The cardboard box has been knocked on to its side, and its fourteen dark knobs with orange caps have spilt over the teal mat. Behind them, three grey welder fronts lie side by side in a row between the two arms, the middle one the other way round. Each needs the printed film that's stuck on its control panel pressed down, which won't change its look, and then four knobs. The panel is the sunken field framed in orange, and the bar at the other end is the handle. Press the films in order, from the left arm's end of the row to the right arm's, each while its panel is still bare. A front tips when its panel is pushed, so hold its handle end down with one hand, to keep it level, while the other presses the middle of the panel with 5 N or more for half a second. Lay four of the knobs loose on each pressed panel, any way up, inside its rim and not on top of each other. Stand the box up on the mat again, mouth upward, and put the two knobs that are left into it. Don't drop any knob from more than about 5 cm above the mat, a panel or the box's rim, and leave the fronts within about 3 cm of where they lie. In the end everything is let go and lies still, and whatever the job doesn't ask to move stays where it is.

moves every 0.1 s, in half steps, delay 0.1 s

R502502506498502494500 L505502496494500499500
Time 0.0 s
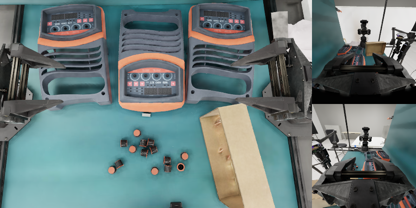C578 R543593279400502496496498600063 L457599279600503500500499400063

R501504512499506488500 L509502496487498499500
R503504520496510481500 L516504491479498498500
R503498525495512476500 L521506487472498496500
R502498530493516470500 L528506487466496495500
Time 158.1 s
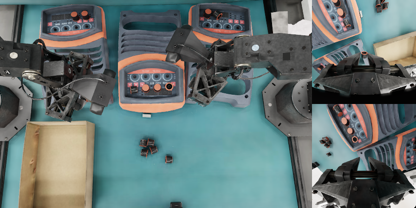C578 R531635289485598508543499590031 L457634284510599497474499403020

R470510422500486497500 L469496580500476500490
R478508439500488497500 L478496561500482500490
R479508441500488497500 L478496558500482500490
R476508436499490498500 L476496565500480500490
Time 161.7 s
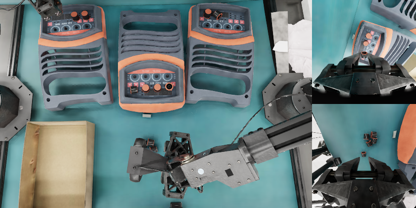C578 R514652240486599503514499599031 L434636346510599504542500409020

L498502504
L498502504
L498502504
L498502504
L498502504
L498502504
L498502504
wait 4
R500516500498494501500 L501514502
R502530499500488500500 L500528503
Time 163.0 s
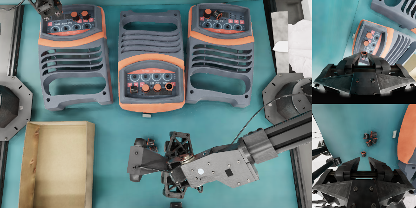C578 R514653240486599502512499599031 L434638347510599505542500409020

R503540500500486500500 L498536501
R503540500500486500500 L496538495
R501528502500490500500 L496528495
R501524502 L498524494
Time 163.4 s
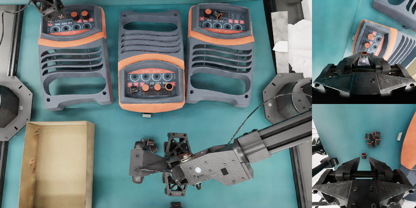C578 R514658239485599502506499600031 L434642347511599505542500409020

R501522502 L496522495
R501524502 L496522495
R501518502 L498518494
R501516502 L496512495
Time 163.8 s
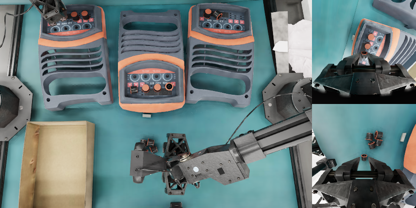C578 R514662239486599501505499600031 L434645347511599505542500409020

R501516502 L496508495
R502518503 L497508492
R502514503 L497506492
R500508503 L497506492
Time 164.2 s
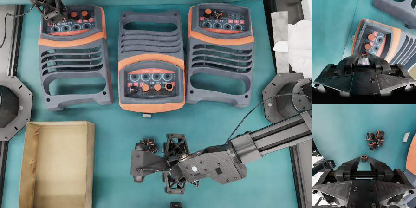C578 R514664239486599501505500600031 L434645347511599505542500409020

R500504503 L498506494
L498506494
L498504497
L498504494
L498504494
L498502497
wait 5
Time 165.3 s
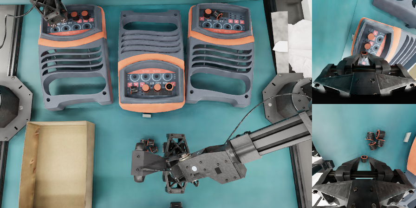C578 R514665239486599501504499600031 L433646347510599504542499409020

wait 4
R500500500500500500477 L500500497500500500514
R500500500500500500477 L502500499500500500512
R499500498500500500488 L502500499500500500508
R500500500500500500490
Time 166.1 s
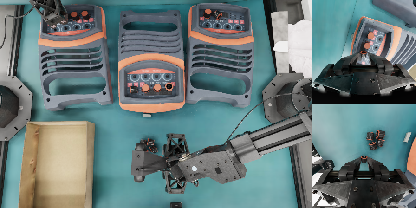C578 R514665239486599501504499600019 L433646346510599504542499409030

R500500500500500500490
R499500498500500500490
R499476498 L503474500
R500452500 L501452502
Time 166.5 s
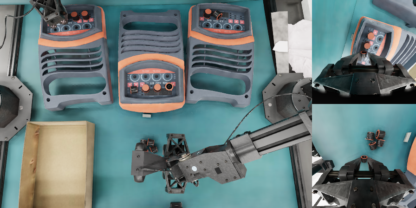C578 R515665239486599502504499600019 L433646346510599503542499409030

R497410500498506501490 L509416496503494498500
R489372495496510505490 L516392488505486496500
R493374508498514507490 L531422465505486496500
R500392520498516507490 L546460444503488498500
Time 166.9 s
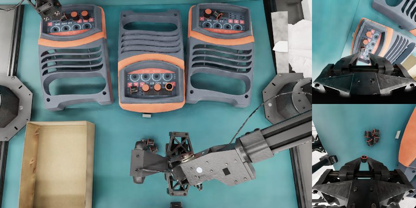C578 R516651240488599503508498600019 L434633343509600504549499413030

R505406531496516505490 L553486434503490498500
R499432523496510505490 L533496451
R507452537496510505490 L529500452503496500500
R516468553496512505490 L534502445503492500500
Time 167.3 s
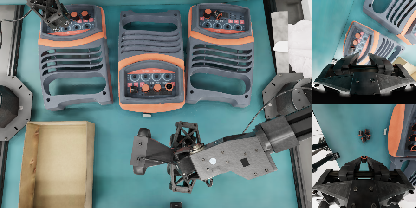C578 R518641246488599503514498599019 L440632334509599505554499416030

R525474571498514504490 L545502432502492499500
R519480553500508503490 L533502451
R521484552500508503490 L532502452503494498500
R525486558500508503490 L534504445503490498500
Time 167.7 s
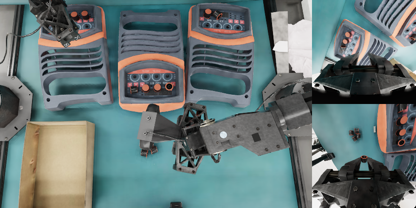C578 R522639256488599504521499598019 L446633324509599506559500419030

R529484573498510504490 L544504431502492499500
R519486553498508504490 L532500449
R521488552500508503490 L531502450503494500500
R524488557500508503490 L534504445503490500500
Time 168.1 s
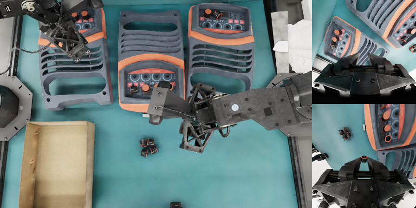C578 R526637267487599505525499597019 L452633315509599507564500423030

R529486573500512503490 L544506431503492500500
R519488553498510501490 L533506451
R521492552498508501490 L535504452502496499500
R527492557498508501490 L542502449502490499500
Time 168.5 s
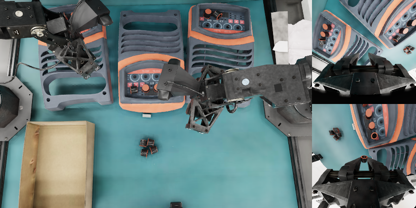C578 R531636278487599505530499595019 L457635305507599508568501426030

R530490572498512501490 L550502433502490499500
R521492552500510500490 L539500452
R521494552500510500490 L539500452503496498500
R527494557500508500490 L544500448503492498500
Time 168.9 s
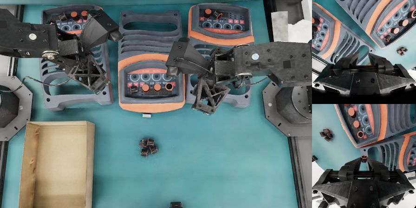C578 R536635290487599506536499593019 L464636294507599509573501432030

R532490574498512501490 L549502432503492498500
R522494553498510501490 L538498450
R522494551500508500490 L538500450502494499500
R526494555500508500490 L543500446502490499500
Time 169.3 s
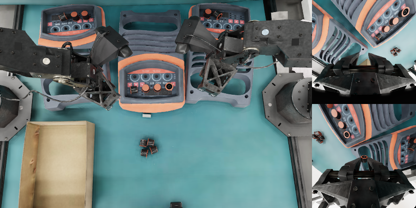C578 R540635299487599507540499592019 L469636286507599510576502435030

R530492572500512500490 L549500432503490498500
R523496552498510501490 L537498448
R522496551498508501490 L538498450502496499500
R524494557498508501490 L543498446502492499500
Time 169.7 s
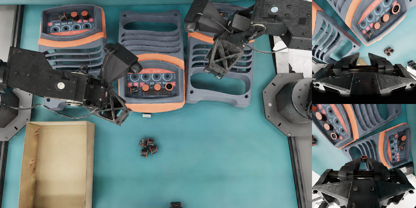C578 R544634310488599507544499590019 L475637276506599511579502439030

R529494573500512500490 L549500432502490496500
R521492552500510500490 L535498447502496496500
R518492551498510501490 L537496448503496498500
R519490560498508501490 L543498444503490498500
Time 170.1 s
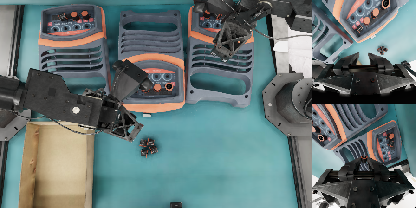C578 R550634320489599508549499587019 L481638267506599512583502444030

R524488577500512503490 L549498432502490496500
R516492555500510500490 L534496445
R513492555498510501490 L535498447500494497505
R513492562498508501490 L540502443502490499505
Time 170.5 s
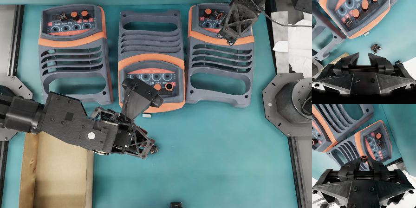C578 R554632331489599508553499585019 L487639257505599513586502449032

R522492578500512503490 L546504434502488499500
R515494558501510502490 L531498445502494496500
R511498549500508500490 L525512459
R508502544498506501490 L523522471502498496500
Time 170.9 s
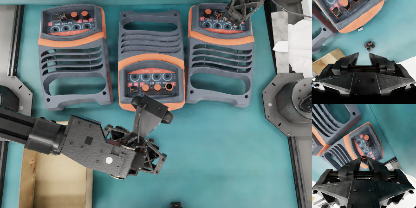C578 R559632342490599509558499581019 L493643248504599514589503454034

R510504547500506503490 L521526475
R508504541500508503490 L521520477501498494500
R503502535501506502490 L516514478
R499500526 L513508483
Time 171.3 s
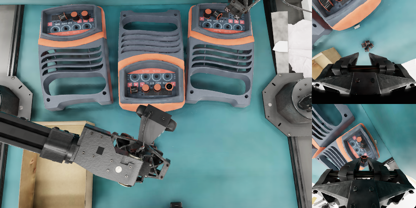C578 R562633348490599509561499579019 L494648245503599514589503455034

R496504518 L512504489
R495508514 L511502492
R495512511 L508504491
R496514508 L507506492
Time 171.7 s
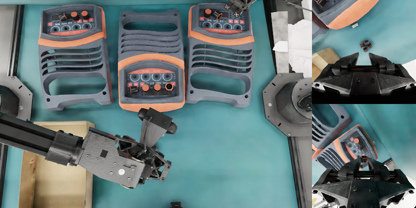C578 R562634350490599510561498579019 L495650244504599514589503455034

R499518506 L505510494
R500516503 L504508495
R498512501 L499502496
R498508501 L499498496
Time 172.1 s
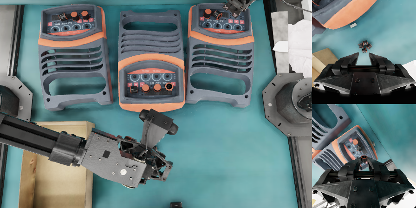C578 R562636350490599510561498579019 L496652244505599514589502455034

R498506501 L499496496
R500504500 L499496496
L499496496
R499504498 L499496496
R499504498 L499496496
R497504500 L499496496
R497504500 L499496496
L499496496
L499496496
R497504500 L499496496
L500494497
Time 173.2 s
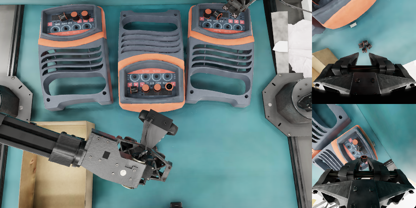C578 R562637350490599510561498579019 L496652244505599514589502455034

L502494499
L502494499
L500496500
L502496499
L502496499
L500496500
R498510501 L502516499
R500522500 L505534496
R502524499 L502536496
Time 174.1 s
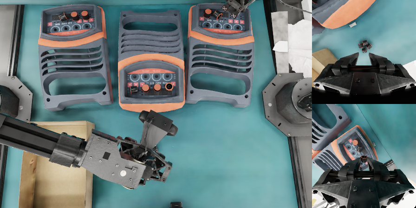C578 R561638351489599510561499579019 L496655244505599514589502455034

R502526496 L502530496
R504526495 L500526497
R504526495 L500524497
R503520498 L502518499
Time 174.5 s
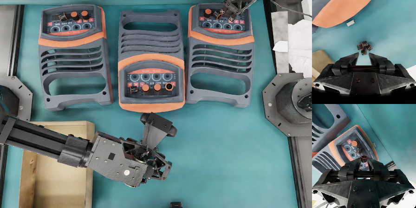C578 R561642351489599510561499579019 L497660243505599514589502455034

R502518496 L500514497
R504518495 L500514500
R504518495 L500514497
R503516498 L500516497
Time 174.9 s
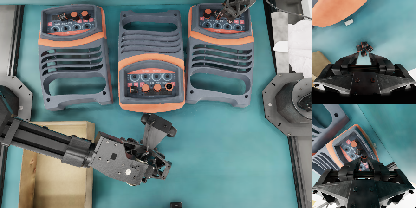C578 R561644351489599510561499579019 L497663243505599514589502455034

R505514496 L500512497
R504510495 L499506498
R504506495
R504506495
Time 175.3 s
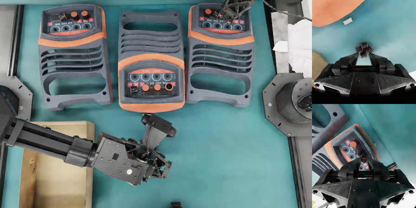C578 R561645351489599510562499579019 L497665243505599514589502455034

R504506495
R502506496
R502506496
R505504496
R505504496
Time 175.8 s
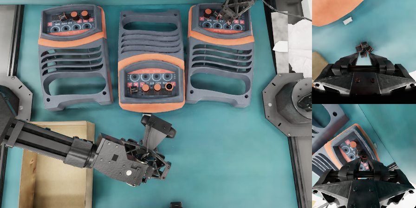C578 R561646351489599510562499579019 L497665243506599515589502455034

R504504495
R504504495
R504504495
R502502496
R502502496
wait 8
R500498500500500500514 L500498500500500500474
R500498500500500500514 L500500500500500500474
R501498502500500500510 L500500500500500500485
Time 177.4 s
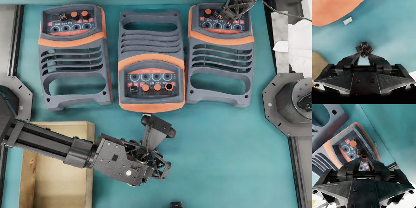C578 R561646350490599509561499579030 L497665243506599515589502455021

L500500500500500500488
L500500500500500500488
L500500500500500500488
hold
R498474501 L500474500
R498452501 L500448500
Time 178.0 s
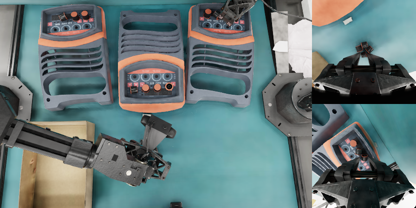C578 R562646350490599508561499579031 L496665243505599515589502455021

R493412498501506502500 L504404499499502498490
R487386492502512503500 L509372496498506497490
R475414469504512502500 L498380511498508497490
R460454445504510502500 L487402527498508497490
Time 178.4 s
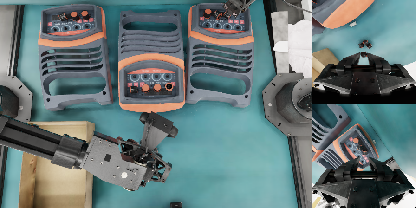C578 R561632348491599508566500575031 L495648244504599515588503453021

R452480431504508502500 L481420539498508497490
R468490449 L486450535
R471496450502504499500 L478474548
R470498445502508499500 L464488559500504500490
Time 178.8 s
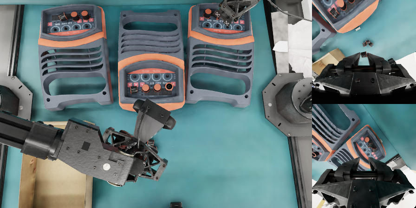C578 R554629338490599510570499572031 L492639249506599514586502449021

R461500430500508500500 L456490572
R470498445 L470492557
R473500446502504499500 L468494558500502500490
R470500442502508499500 L462498563500506500490
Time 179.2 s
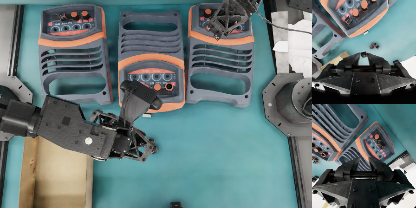C578 R548629328490599510573500568031 L485637258506599513585502447021

R461500430503508500500 L459496572500506500490
R470500445 L470498557
R472500448502504499500 L467498556500502500490
R469500444502508499500 L461500561500504500490
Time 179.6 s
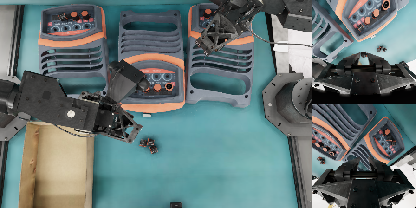C578 R543629318491599511576500565031 L478636268507599513583502445021

R459500431502508499500 L456498572500504500490
R465500449 L469500555
R466500450503504500500 L467500554501502502490
R461500447503508500500 L462502560500504500490
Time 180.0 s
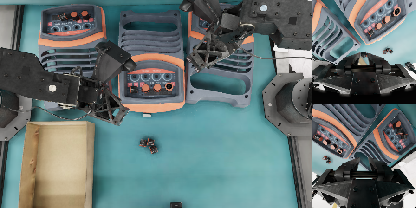C578 R538630307492599511579500561031 L471635278508599513582501442021

R453500433503506500500 L456500572498504501490
R464500447 L467502556
R465500449501504502500 L467504554500502503490
R461500444501508502500 L462504560501504502490
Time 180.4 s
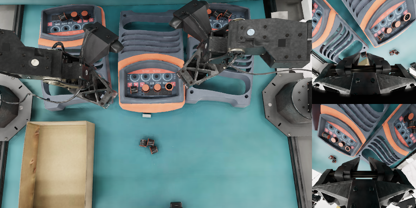C578 R532630297492599512582500558031 L464634288508599512580501440021

R455500431503508500500 L455502570501504502490
R464498447 L467502556
R465500449503506500500 L467504554498502501490
R461500444501508502500 L463504557
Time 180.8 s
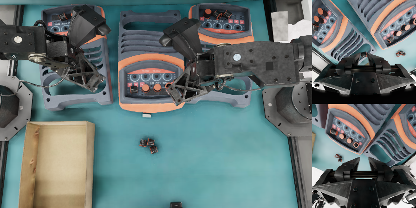C578 R526630287493599512585500553031 L457633298509599513578501438021

R456502430503508500500 L455504570498502501490
R465500446 L467506556
R465500446503504500500 L467504554500502503490
R460500442501508502500 L464504559498504504490
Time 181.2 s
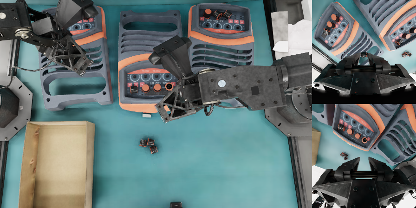C578 R520631277493599512587500549031 L451632308509599512577501436021

R458500432501508502500 L455504570497504502490
R467498445 L464504556
R467500445504506502500 L465506553498500501490
R462500438502510503500 L464504556498504501490
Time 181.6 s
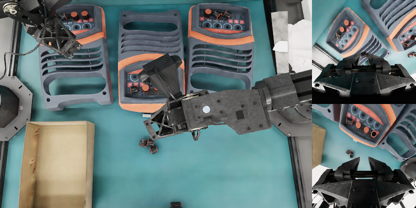C578 R514631267494599513589500545031 L444631317509599511575501434021

R460502428501508502500 L456504569498504501490
R469500444 L466504555
R471512450501506502500 L467504554497500502490
R469526451502510503500 L465502560497504502490
